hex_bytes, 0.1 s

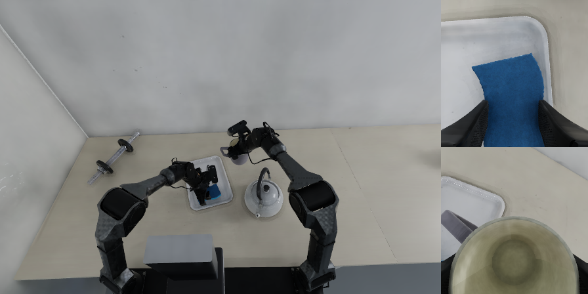R 59 705 551, -30 86 42, 81 0 58, 88. L -81 829 411, 31 95 7, 18 2 -98, 49. Camera 887, -2 78 62, 100 3 0

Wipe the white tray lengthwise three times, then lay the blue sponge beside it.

8008008008008008008A18037D87F88057F0800853
